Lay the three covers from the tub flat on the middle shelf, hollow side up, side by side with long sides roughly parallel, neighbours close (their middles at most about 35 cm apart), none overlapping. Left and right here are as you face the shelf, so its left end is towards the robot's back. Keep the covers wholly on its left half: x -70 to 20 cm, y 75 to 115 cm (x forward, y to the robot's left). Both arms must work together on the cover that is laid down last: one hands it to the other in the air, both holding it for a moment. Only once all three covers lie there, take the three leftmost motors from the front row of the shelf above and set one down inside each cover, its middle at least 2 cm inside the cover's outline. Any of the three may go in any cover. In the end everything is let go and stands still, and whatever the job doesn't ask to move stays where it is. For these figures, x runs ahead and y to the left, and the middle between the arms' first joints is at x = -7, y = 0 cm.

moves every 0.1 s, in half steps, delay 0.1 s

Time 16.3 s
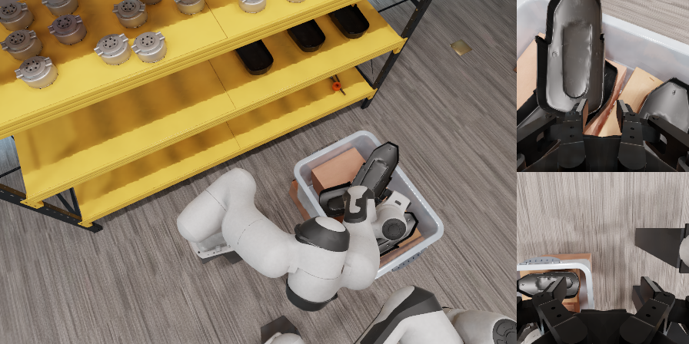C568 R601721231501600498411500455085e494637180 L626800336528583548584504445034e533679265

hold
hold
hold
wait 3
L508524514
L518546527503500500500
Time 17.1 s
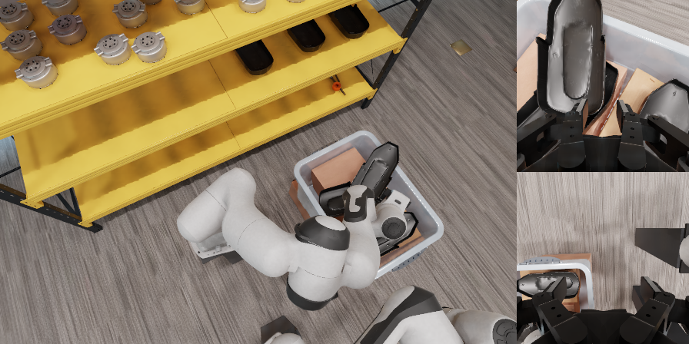C568 R601721231501600498411500455085e494637180 L626800336528583548584504445034e534680266

L527564538506498500500
L530564535
L523544520
L520540526
L518544530
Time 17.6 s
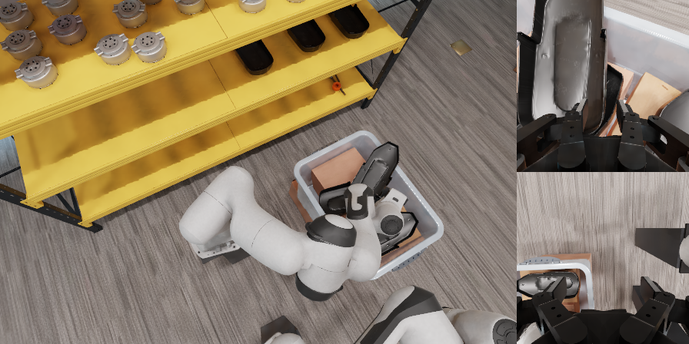C568 R601721231501600498411500455085e494637180 L630814344527582550584505446034e541693270

L517544525
L516534516
L510510504
L503502500
L500502500500500500466
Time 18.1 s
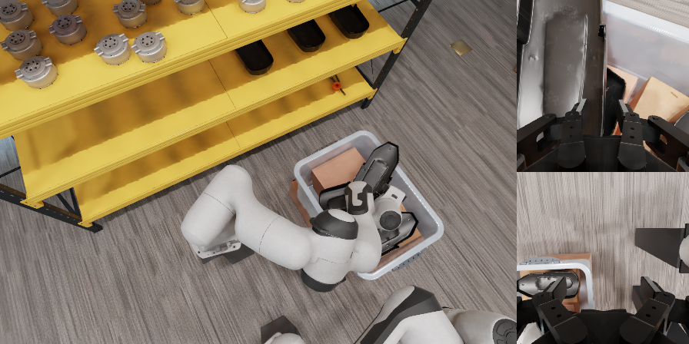C568 R601721231501600498411500455085e494637180 L633821349527582550584505446034e545699274

L500502500500500500466
L500502500500500500469
L500500500500500500478
L500500500500500500487
L500500500500500500495
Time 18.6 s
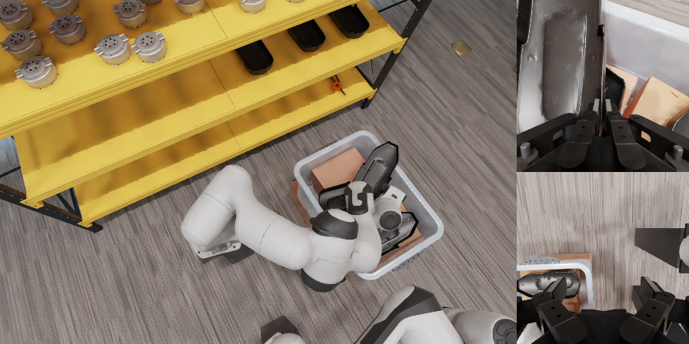C568 R601721231501600498411500455085e494637180 L633821349527582550584505446005e544698275

L500500500500500500495
L500500500500500500495
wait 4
L497470506501502499495
L491438511501506499495
L474406531500506500495
L457398545500504500495
L448410561
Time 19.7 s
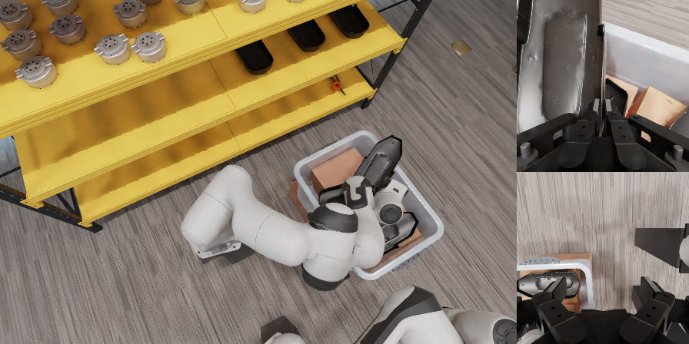C568 R601721231501600498411500455085e494637180 L631808353530582550583504444005e542688276

L442422564
L436432563503500500495
L433430566
L439448555503498500495
L449462545
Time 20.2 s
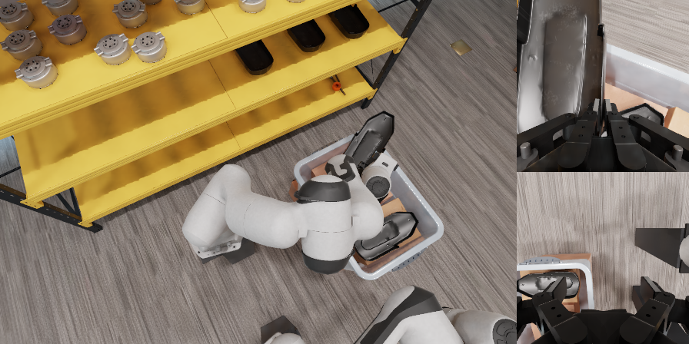C568 R601721231501600498411500455085e494637180 L615788370530581551583505444005e537668286

L457468539503498500495
L470476527
L466476531
L460476534500498500495
L448470547501496499495
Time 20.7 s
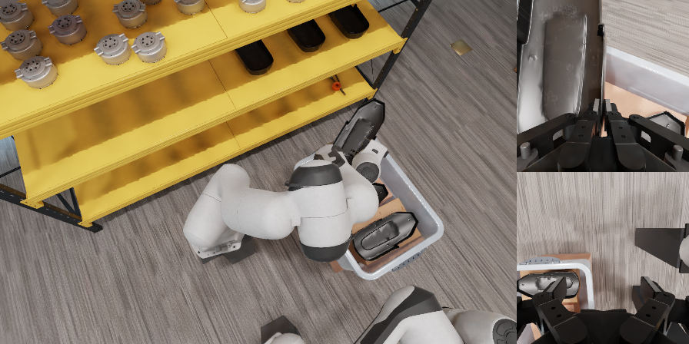C568 R601721231501600498411500455085e494637180 L605782380529580553584506446005e533660291

L465476532
L466480525501498501495
L459480532501494501495
L449474539501494501495
L463478528
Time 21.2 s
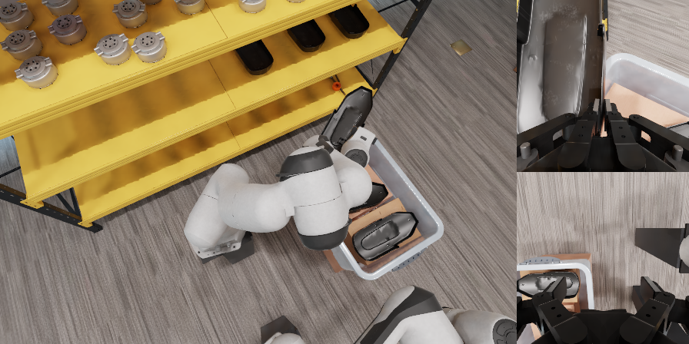C568 R601721231501600498411500455085e494637180 L593776390526579555586507450005e529655296

L473486521501498499495
L476490518
L476490515
L482490513500498500495
L487492510
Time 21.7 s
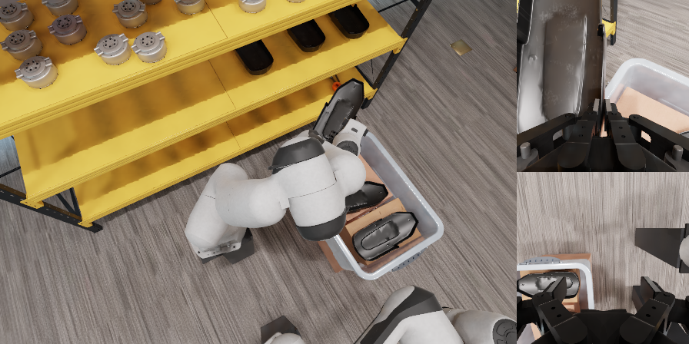C568 R601721231501600498411500455085e494637180 L586773396525579556587507452005e526651300

L489494508
L487494507
L487492510
L489494508500498500495
L493496507
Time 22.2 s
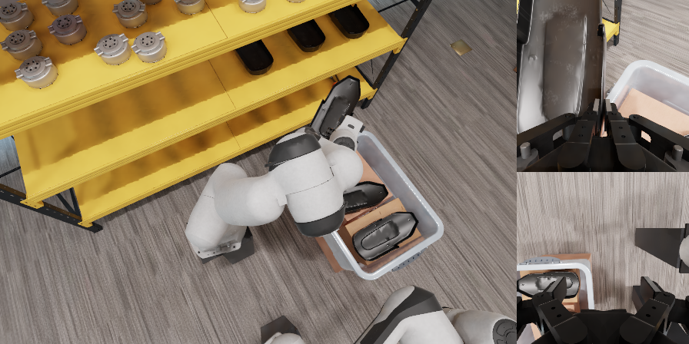C568 R601721231501600498411500455085e494637180 L582771398524579557588507453005e525650302

L499496501
hold
hold
hold
hold
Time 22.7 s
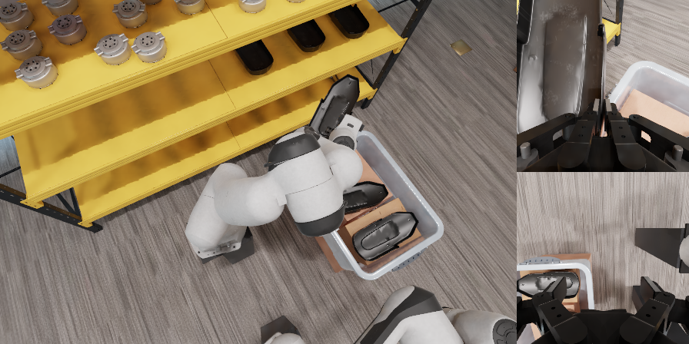C568 R601721231501600498411500455085e494637180 L582771399524579557588507453005e525650302

hold
hold
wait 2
L476494515501498499495
L450486532503494500495
L438482542503494500495
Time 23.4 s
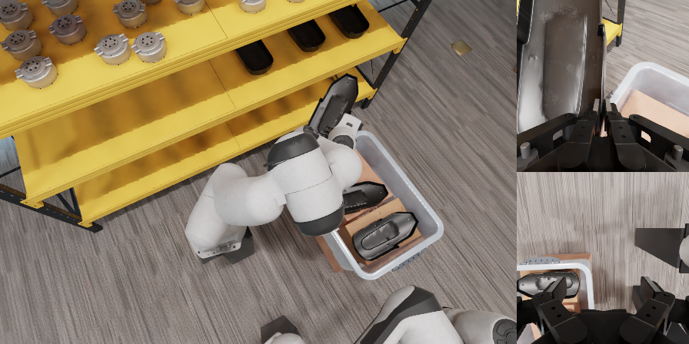C568 R601721231501600498411500455085e494637180 L579770401523579558589507455005e524649302

L445484538500494500495
L449486534500494500495
L441486537503492500495
L460490525
L460492523501496501495
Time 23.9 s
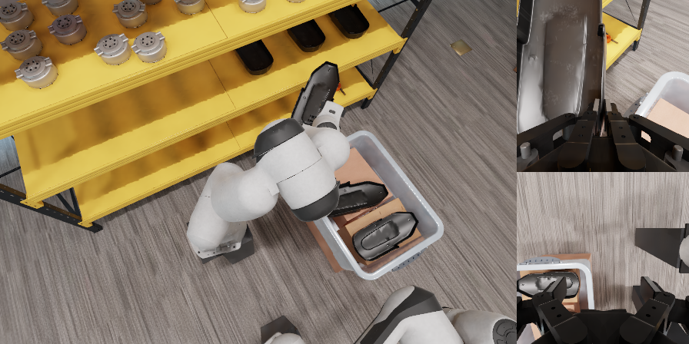C568 R601721231501600498411500455085e494637180 L564766411518578560592508462005e519645308

L450492530501494501495
L435488537501492501495
L455490525
L460492523503494500495
L452494525503492500495
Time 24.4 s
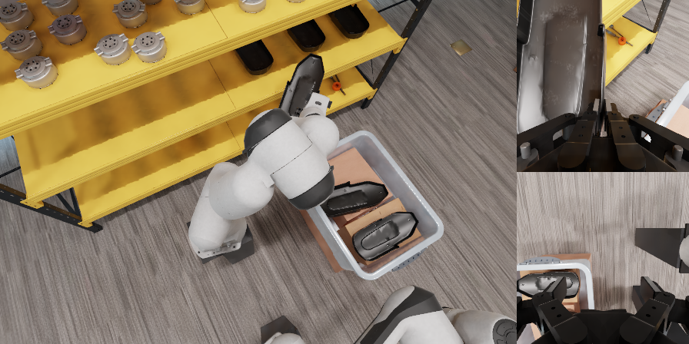C568 R601721231501600498411500455085e494637180 L551764418514578561594509467005e515642313

L433494532503490503495
L453492524
L459492521500494500495
L449496523501492499495
L431496530501490501495
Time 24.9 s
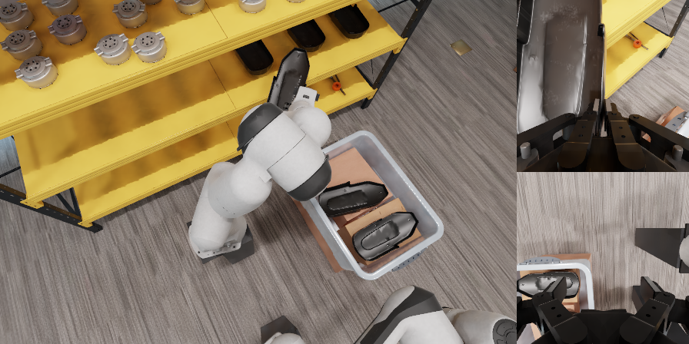C568 R601721231501600498411500455085e494637180 L538762424508577563596510475005e513641316

L455494520501494501495
L460496517501494501495
L448498518501492501495
L425498527503488503495
L449496520501492501495
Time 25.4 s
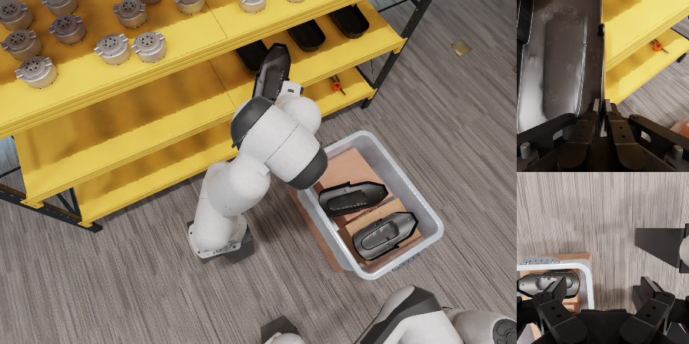C568 R601721231501600498411500455085e494637180 L522762430502577564598511484005e510640321

L460498514501494501495
L448500515501492501495
L425500521501488501495
L449498517501492501495
L459500510501494501495
